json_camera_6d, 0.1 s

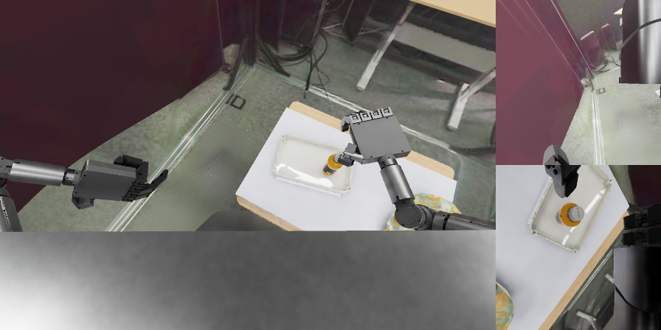R 349 -54 798, 11 36 93, -61 76 -22, 98, tips -104 -25 157, -163 -130 151, -142 -152 151, -52 -80 41, -35 -101 43. L -415 -4 757, -29 -69 67, 96 -23 19, 163, tips -105 6 160, -200 183 118, -177 207 118, -47 84 40, -29 104 39. Base. Camera 949, 0 -40 -92
{"right": {"position": [0.349, -0.054, 0.798], "rotation": [0.787, 0.539, -0.300, -0.607, 0.763, -0.221], "gripper": 0.098, "thumb": [-0.104, -0.025, 0.157], "index": [-0.163, -0.130, 0.151], "middle": [-0.142, -0.152, 0.151], "ring": [-0.052, -0.080, 0.041], "little": [-0.035, -0.101, 0.043]}, "left": {"position": [-0.415, -0.004, 0.757], "rotation": [-0.022, -0.692, -0.722, 0.956, -0.227, 0.188], "gripper": 0.163, "thumb": [-0.105, 0.006, 0.160], "index": [-0.200, 0.183, 0.118], "middle": [-0.177, 0.207, 0.118], "ring": [-0.047, 0.084, 0.040], "little": [-0.029, 0.104, 0.039]}, "base": [0.000, 0.000, 0.000]}

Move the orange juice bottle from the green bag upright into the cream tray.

{"right": {"position": [0.349, -0.054, 0.796], "rotation": [0.787, 0.540, -0.298, -0.607, 0.763, -0.222], "gripper": 0.098, "thumb": [-0.104, -0.026, 0.157], "index": [-0.163, -0.130, 0.151], "middle": [-0.141, -0.152, 0.151], "ring": [-0.052, -0.080, 0.041], "little": [-0.035, -0.101, 0.042]}, "left": {"position": [-0.415, -0.004, 0.757], "rotation": [-0.022, -0.691, -0.722, 0.956, -0.226, 0.187], "gripper": 0.162, "thumb": [-0.105, 0.006, 0.160], "index": [-0.200, 0.183, 0.117], "middle": [-0.178, 0.207, 0.118], "ring": [-0.047, 0.084, 0.039], "little": [-0.029, 0.104, 0.039]}, "base": [0.000, 0.000, 0.000]}
